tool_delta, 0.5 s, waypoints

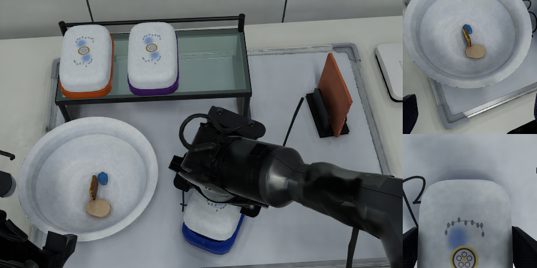R 26 651 301, 7 96 27, 92 4 -40, 76. L -214 553 199, 20 85 49, 95 -6 -29, 100. Camera 729, -1 85 52, 100 1 0

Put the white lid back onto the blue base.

R504499506496504498496 L503497498503504508501
